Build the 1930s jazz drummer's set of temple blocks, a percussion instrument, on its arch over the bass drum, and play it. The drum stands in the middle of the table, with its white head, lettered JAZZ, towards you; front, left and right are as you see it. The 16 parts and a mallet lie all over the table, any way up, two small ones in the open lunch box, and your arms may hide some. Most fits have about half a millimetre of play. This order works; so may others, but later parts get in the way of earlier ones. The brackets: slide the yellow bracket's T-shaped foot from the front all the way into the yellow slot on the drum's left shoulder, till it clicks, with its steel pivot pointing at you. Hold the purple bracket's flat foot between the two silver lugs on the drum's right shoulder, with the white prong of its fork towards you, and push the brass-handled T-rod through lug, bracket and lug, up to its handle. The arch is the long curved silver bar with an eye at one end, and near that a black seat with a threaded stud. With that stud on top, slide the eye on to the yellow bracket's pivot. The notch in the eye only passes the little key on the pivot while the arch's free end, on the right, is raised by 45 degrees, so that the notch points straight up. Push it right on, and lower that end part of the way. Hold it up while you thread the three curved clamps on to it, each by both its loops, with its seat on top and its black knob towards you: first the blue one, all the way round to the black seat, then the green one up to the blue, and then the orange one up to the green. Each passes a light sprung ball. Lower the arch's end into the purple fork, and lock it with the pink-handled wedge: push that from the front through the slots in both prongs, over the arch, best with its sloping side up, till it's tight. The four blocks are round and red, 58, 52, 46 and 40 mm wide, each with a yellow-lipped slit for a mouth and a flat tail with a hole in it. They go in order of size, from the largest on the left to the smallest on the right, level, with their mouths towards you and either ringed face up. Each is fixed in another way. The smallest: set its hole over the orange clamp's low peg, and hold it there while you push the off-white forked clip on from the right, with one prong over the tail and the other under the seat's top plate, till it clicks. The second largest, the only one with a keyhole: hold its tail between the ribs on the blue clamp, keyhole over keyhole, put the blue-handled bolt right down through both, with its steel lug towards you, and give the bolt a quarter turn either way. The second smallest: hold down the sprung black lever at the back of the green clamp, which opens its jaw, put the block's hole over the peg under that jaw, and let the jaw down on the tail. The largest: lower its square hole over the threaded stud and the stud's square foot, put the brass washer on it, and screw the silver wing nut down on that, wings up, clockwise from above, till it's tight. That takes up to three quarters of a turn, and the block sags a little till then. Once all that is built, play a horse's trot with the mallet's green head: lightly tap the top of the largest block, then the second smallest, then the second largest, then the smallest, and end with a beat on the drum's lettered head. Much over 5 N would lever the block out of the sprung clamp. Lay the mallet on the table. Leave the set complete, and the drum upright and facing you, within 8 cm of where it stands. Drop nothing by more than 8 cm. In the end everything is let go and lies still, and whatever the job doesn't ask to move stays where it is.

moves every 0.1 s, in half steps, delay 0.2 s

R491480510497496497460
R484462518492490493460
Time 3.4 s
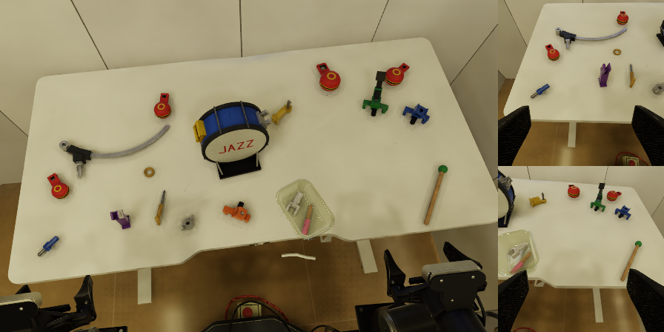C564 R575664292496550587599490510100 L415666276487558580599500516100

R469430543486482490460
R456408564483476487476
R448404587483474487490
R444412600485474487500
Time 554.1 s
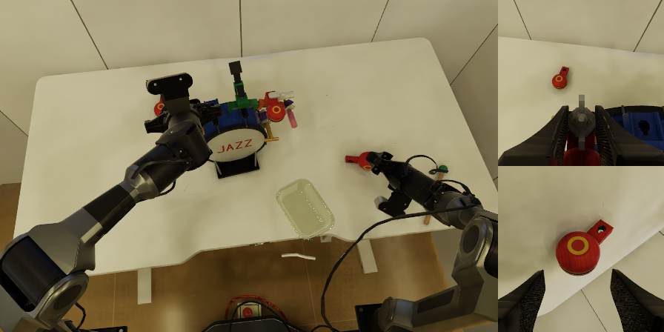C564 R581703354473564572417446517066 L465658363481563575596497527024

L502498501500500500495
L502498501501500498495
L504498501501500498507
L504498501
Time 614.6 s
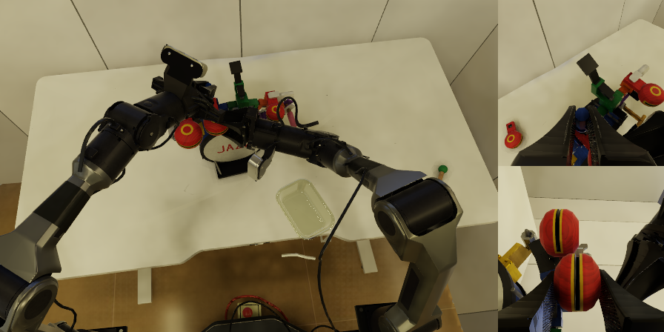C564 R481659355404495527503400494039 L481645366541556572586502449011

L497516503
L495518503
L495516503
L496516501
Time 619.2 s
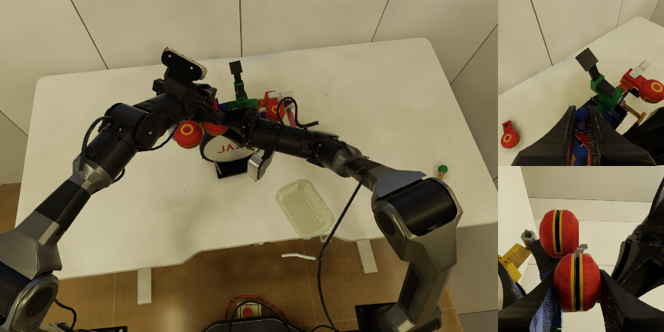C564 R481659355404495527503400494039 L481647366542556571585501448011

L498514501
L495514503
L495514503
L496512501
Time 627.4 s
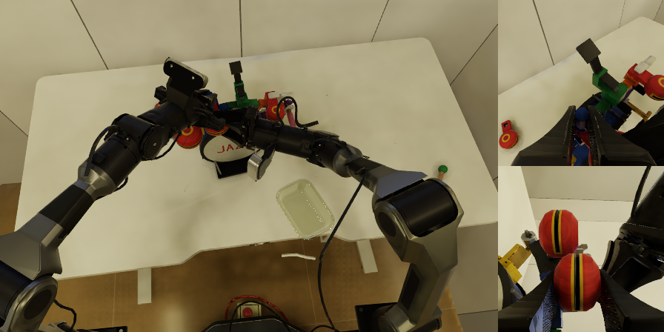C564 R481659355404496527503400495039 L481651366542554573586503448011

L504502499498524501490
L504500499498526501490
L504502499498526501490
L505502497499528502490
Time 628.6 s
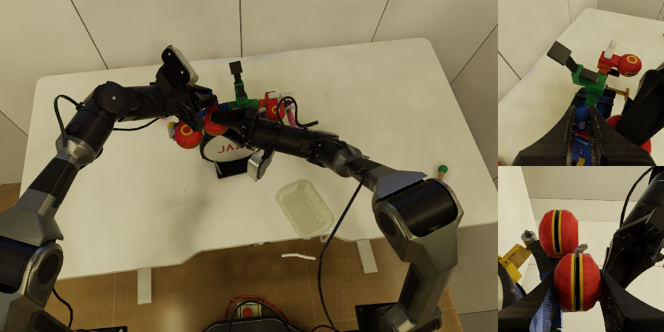C564 R481659355404496527503400495039 L482651366568557546553505415011

L506502495499540504490
L504502495499538502490
L504502495501538502490
L503502497501528502490
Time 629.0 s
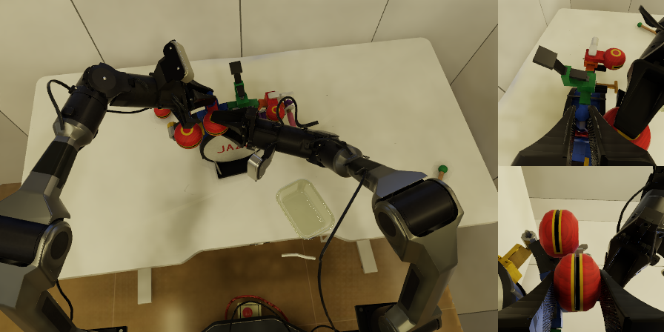C564 R481659355404496527503400495039 L482651366576558530534505406011

L501502496499516502490
L501502498500506500490
hold
hold
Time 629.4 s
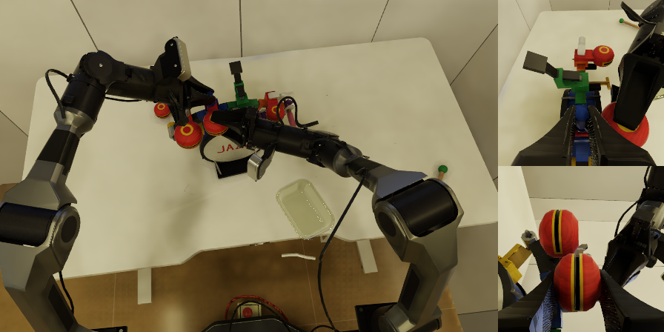C564 R481659355404496527503400495039 L482651366578559522524505403011

L504496499
L508490502
L506490502500502500519
L506490502500502500519
L506490502502500499514
L506478508507498498500
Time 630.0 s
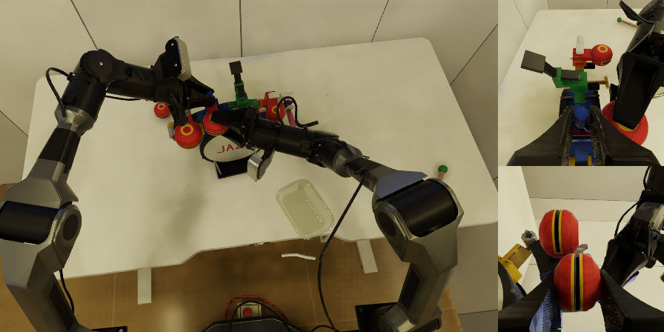C564 R481659355404496527503400495039 L482653365578560518521502402028

L507474510507498496500
L508474509507498496500
L506474508507498496500
L505472510510484495500
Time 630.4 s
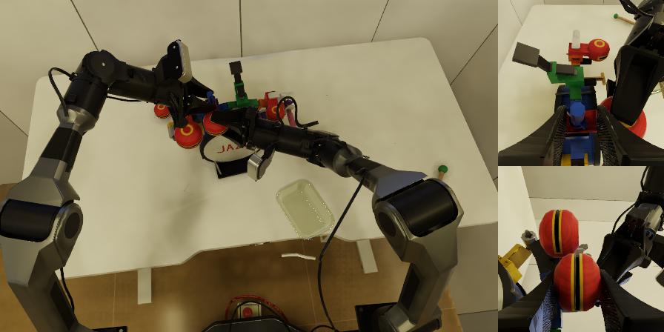C564 R481659355404496527503400495039 L482653365577561518521502402029

L505470512510472495500
L504472509508462494500
L505474510510460493500
L507474512510458493500
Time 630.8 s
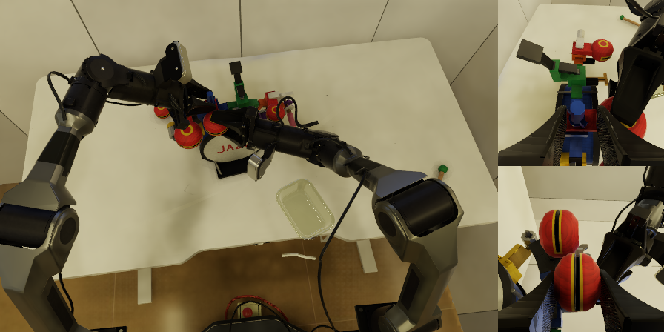C564 R481659355404496527503400495039 L482653365576560525531501405029

L507474512510458495500
L507474512510458495500
L505474510510458495500
L505474510510458495500
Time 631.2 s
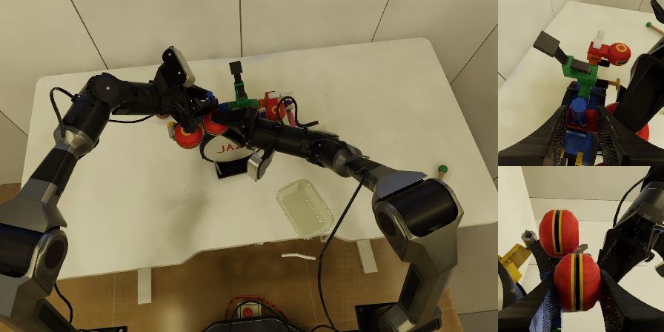C564 R481659355404496527503400495039 L481654365568560542551501414029

L505474510510460495500
L506474508510462495500
L507474506510466493500
L507476506509468492500
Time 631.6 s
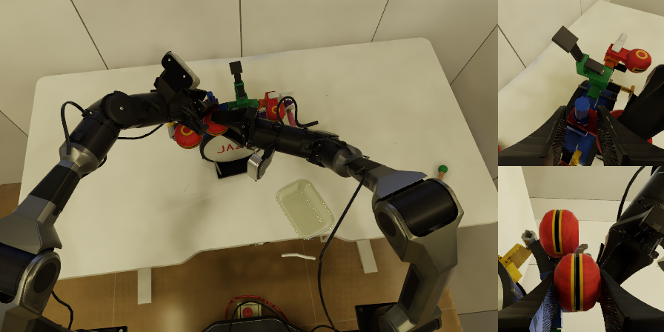C564 R481659355404496527503400495039 L480654366557559557569503428029

L509476505509470492500
L509476505509472492500
L512476503509472492500
L514476502509482492500
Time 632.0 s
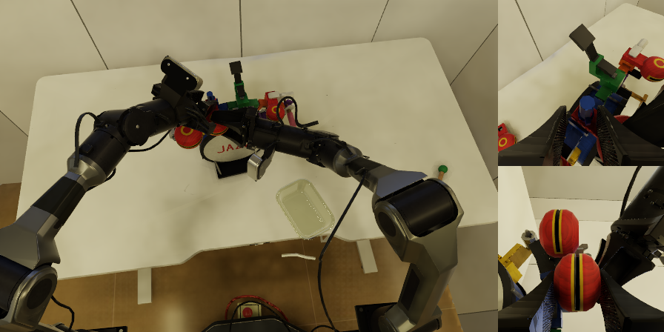C564 R481659355404496527503400495039 L479654366546559566581503441029

L516476501508492494500
L516476501508500494500
L518476501508502494500
L519476499508502494500
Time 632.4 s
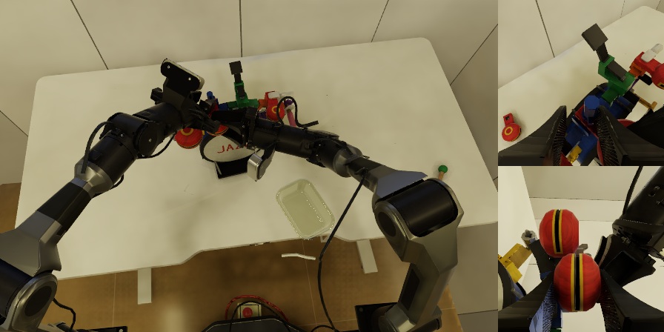C564 R481659355404496527503400495039 L478654366540559570586503448029

L518476501508502494500
L518476501508502494500
L519476499508502494500
L518476501508502494500
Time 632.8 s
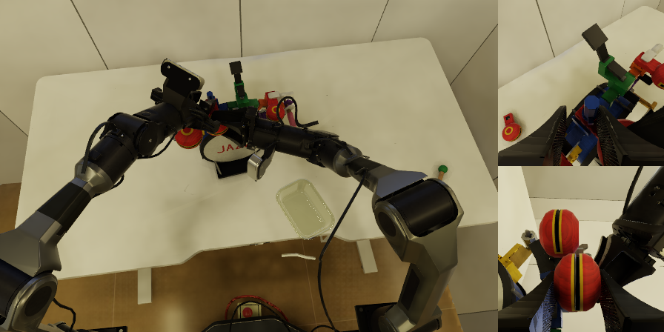C564 R481659355404496527503400495039 L478654366540559570586503448029

L518476501508502494500
L519476499508502494500
L518476501508502494500
L518476501508502494500
L519476499508502494500
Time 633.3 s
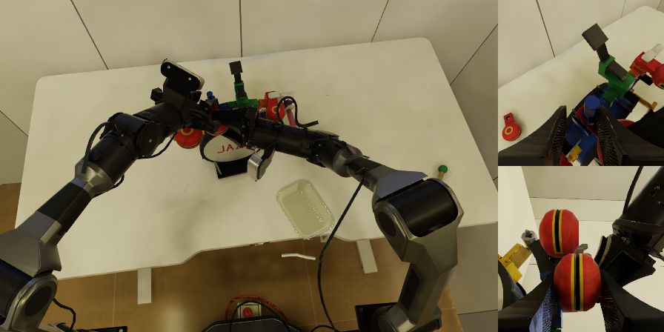C564 R481659355404496527503400495039 L478654366540559570586503449029

L518476501508502494500
L519476499508504494500
L519476499508504494500
L518476501508502494500
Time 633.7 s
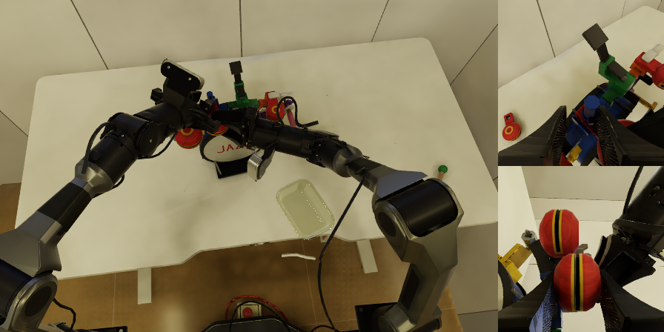C564 R481659355404496527503400495039 L478654366540559570586503449029

L518476501508502494500
L518476501508502494500
L518476501508502494500
L519476499508502494500
L519476499508502494500
L519476499508502494500
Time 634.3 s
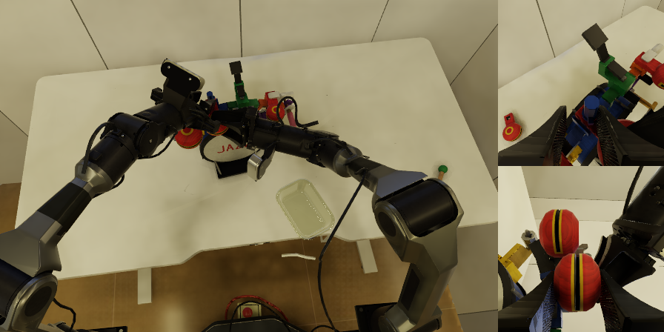C564 R481659355404496527503400495039 L478654366540559571586503449029

L519476499508504494500
L523468500508504494500
L527458501508502494500
L529458502509502492500
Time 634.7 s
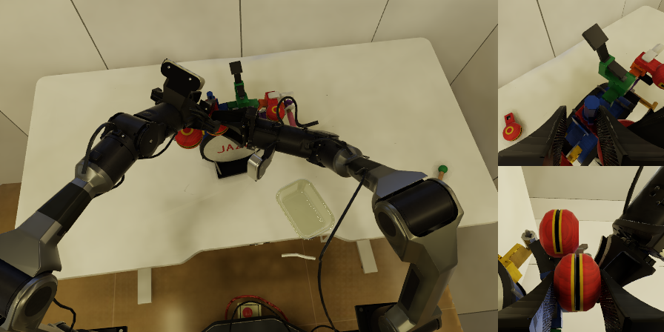C564 R481659355404496527503400495039 L478654366540559571586504449029

L530458503509502492500
L524464503509502492500
L516468503509502492500
L512472503510502493500
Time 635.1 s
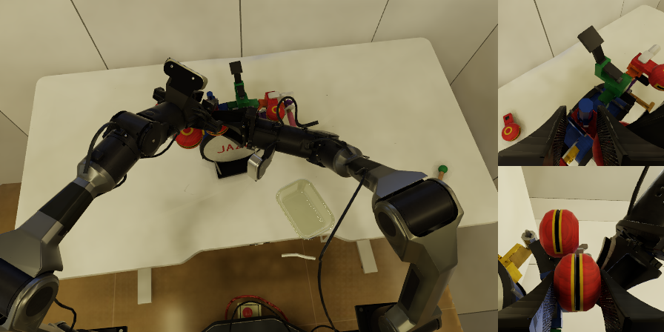C564 R481659355404496527503400495039 L480653366540559570586503448029

L509476505510502493500
L509476505509502492500
L511474505509502492500
L509474505508502494500
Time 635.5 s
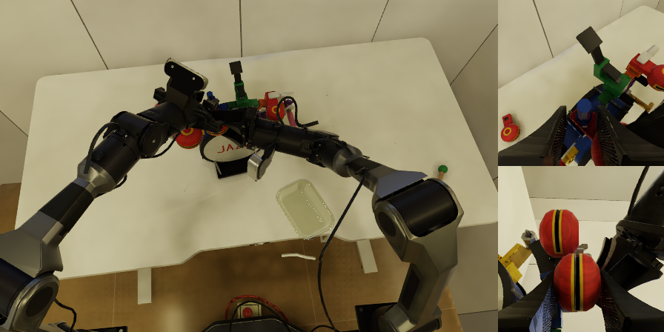C564 R481659355404496527503400495039 L480653366540559570585503448029

L509474505508500494500
L509474505508500494500
L509474505508500494500
L509474505508500494500
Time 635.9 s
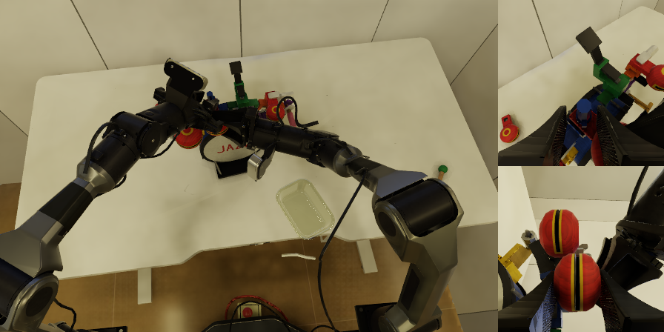C564 R481659355404496527503400495039 L480653366541559570585503448029

L509474505508500494500
L509474505508500494500
L511474505508500494500
L509474505508500494500
L510476503508500494500
L510476503508502494500
L509476505508502494500
L509476505508500494500
L509476505508500494500
L509476505508500494500
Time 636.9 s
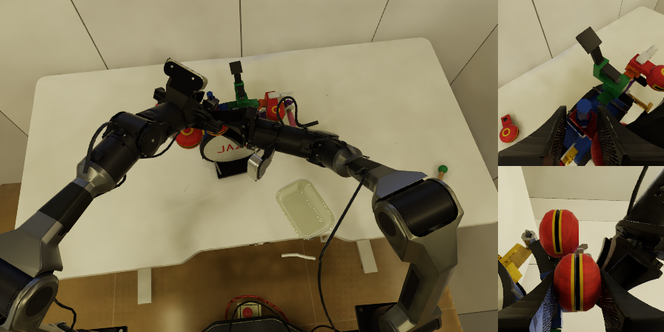C564 R481659355404496527503400495039 L480653366541559570585503448029

L509476505508500494500
L510476503508500494500
L510476503508500494500
L509476505508500494500
L510476503509502496500
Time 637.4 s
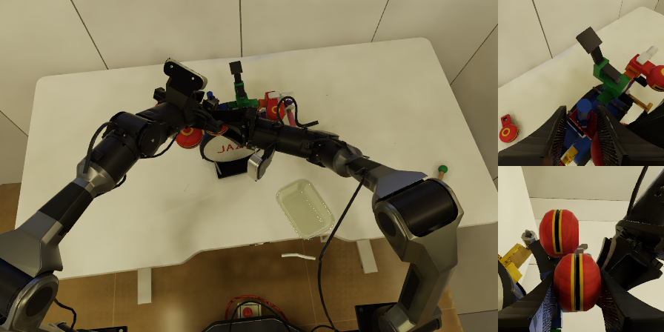C564 R481659355404496527503400495039 L480653366541559570585502448029

L510476503509502496500
L509474505509502496500
L510476503507502496500
L512468503507500496494
L513462504507500496494
L513460504508502494495
L512456508510502495500
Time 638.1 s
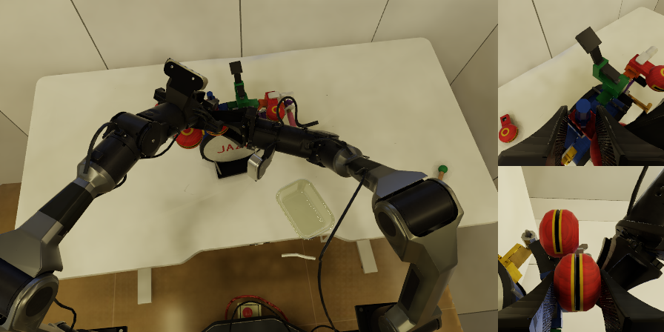C564 R481659355404496527503400495039 L480653365541559570585502448024

L512458508510500495500
L512462510510500493500
L510464509510500493500
L510464509510500493500
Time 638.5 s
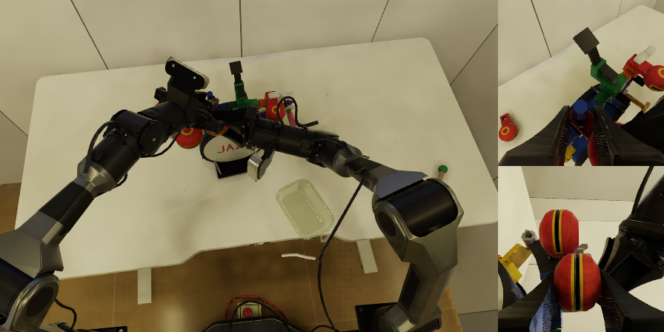C564 R481659355404496527503400495039 L481653365541560569585503448023

L510464509510500493500
L510464509510500493500
L510464509510500493500
L510464509510500493500
L510466507510500495500
L507474506508500494500
L503484503505500497500
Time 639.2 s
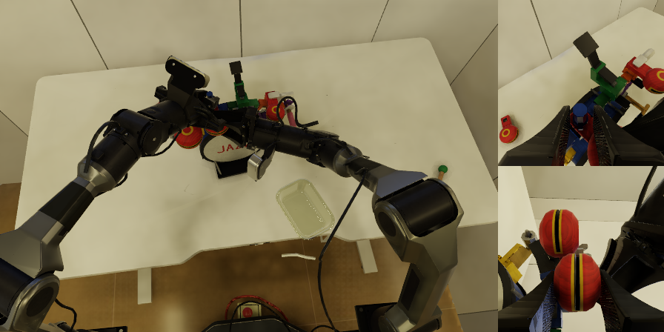C564 R481659355404496527503400495039 L481650366541558570585503448023

L501488502
L501488502
L501488502
L501490502
L499492502
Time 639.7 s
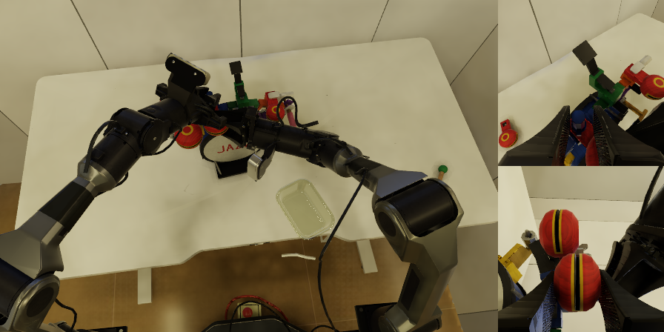C564 R481659355404496527503400495039 L482649366542557571585502448023

L499492502
L499492502
L500492500
L499492502
L499492502
L499492502
L499492502
L499492502
L499492502
L500492500
L500494500
L500494500
L500494500
L498502499
L496508499502496499500
L494508498
L493516496500494500500
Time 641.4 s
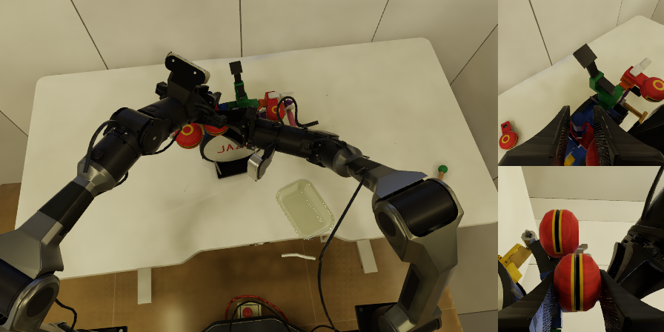C564 R481659355404496527503400495039 L482649367542555572586502448023

L493516496
L493512494500496500500
L495508494
L497502495
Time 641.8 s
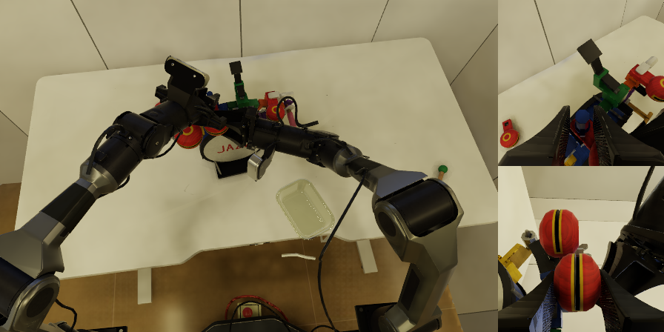C564 R481659355404496527503400495039 L481651367540555573587503451023

L497500495500498500493
L498500493498500499493
L500500494498500499488
L500500494500500500490
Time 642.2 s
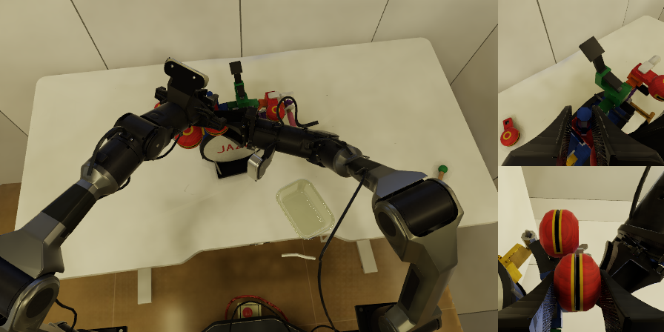C564 R481659355404496527503400495039 L480652367539555574587503451016

L497500495500500500492
L495500496500500500495
L495500494500500500495
L495500496
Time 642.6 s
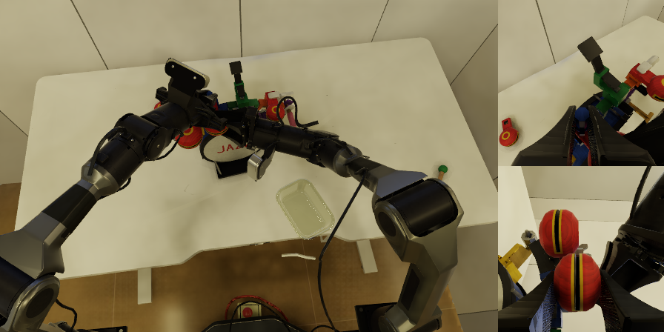C564 R481659355404496527503400495039 L481652367540555573587502451011

L495500496
L495500496
L495500496
L495500496
L495500496
L495502496
L497502497
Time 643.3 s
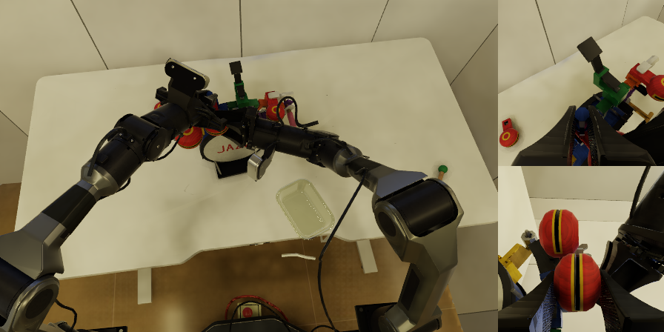C564 R481659355404496527503400495039 L481652366540555574587503451011

hold
hold
L496502499
L497502497
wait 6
L500502500
L501502502498504501490
L501502502498510501490
L502502501499518504490
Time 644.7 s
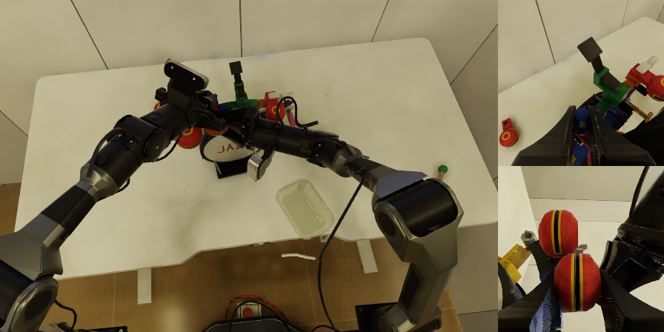C564 R481658355404496527503400495039 L481651366540554574587502451011

L504504499499522504490
L504502499499524504490
L506502500497526503490
L506502500497526503490
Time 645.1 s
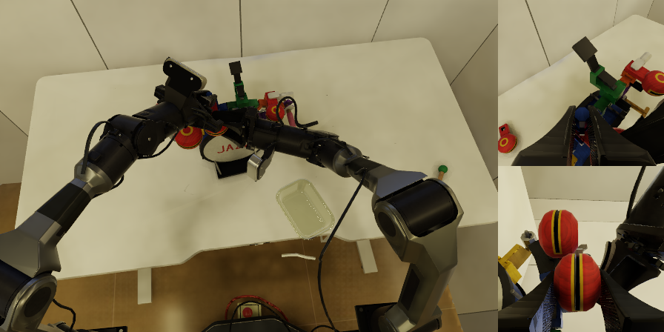C564 R481658355404496527503400495039 L481651366547555569582503442011

L506504500497528503490
L507502498499528502490
L507502498499532502490
L507502498499536504490
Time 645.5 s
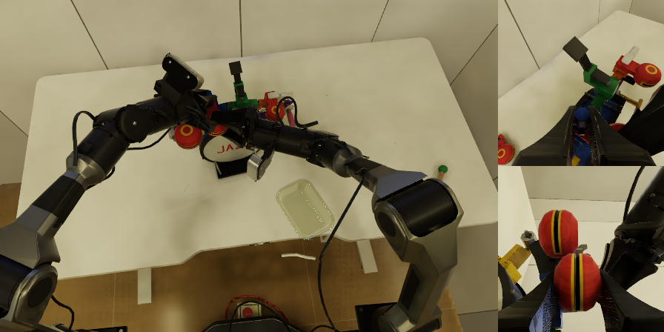C564 R481658355404496527503400495039 L481651366555556562573504431011

L506502500499540504490
L506502500497540503490
L506502500498540501490
L506502500498540501490
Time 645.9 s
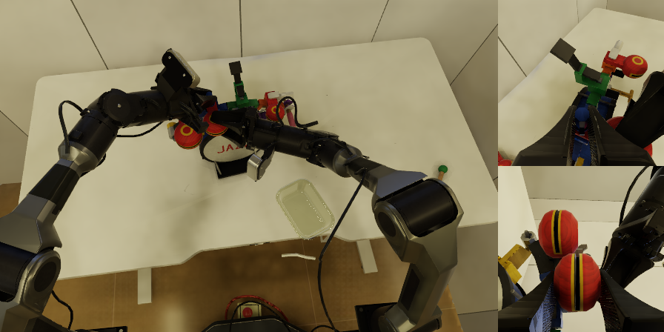C564 R481658355404496527503400495039 L482651366565557550557505418011

L507502498499540502490
L507500498499540502490
L507502498499540502490
L507502498498540501490
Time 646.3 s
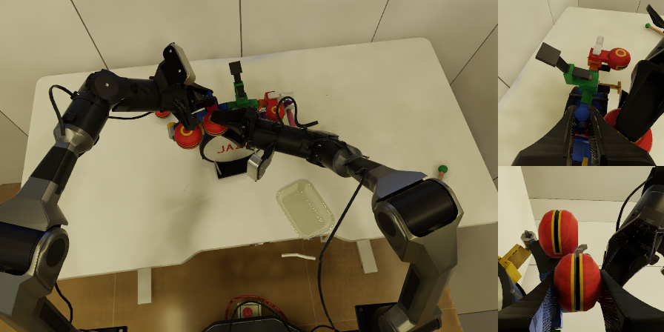C564 R481658355404496527503400495039 L482652366573558535539506408011

L507502498498528499490
L504502499499516498490
L504502499499506498490
L506502500
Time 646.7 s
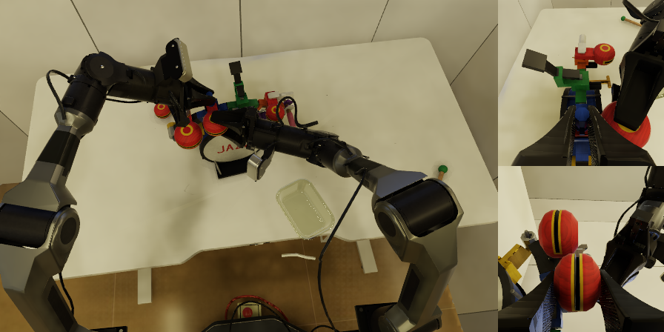C564 R481658355404496527503400495039 L482652366577559522524506403011

L506502502
L506502502
L504502501
L506502502
L506502502
L506502502
L506502502
L506502502
L504502501
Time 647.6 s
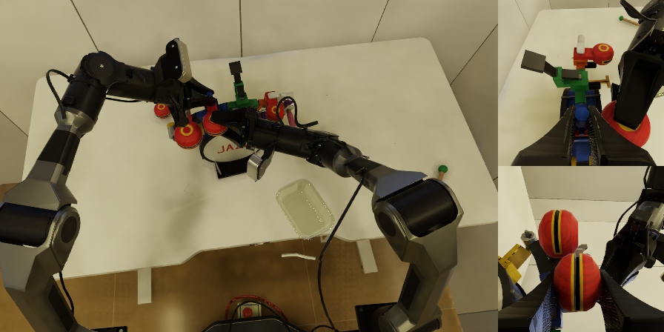C564 R481658355404496527503400495039 L482652366577559522523506403012

hold
hold
hold
R500498500500500500519 L501502502499500498516
